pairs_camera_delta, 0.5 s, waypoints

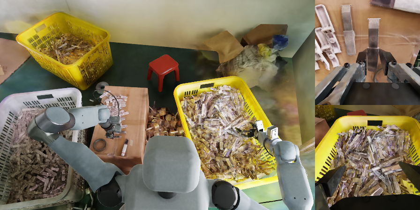R 511 121 1136, -26 -31 91, 94 -28 18, 101. L -300 214 1268, 2 57 82, 0 82 -57, 23. Camera 1205, 0 -57 -82

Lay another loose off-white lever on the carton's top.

L: position x=+8 y=+5 z=+17 rotation rx=+0.2 ry=+0.0 rz=+0.0 grip=-23
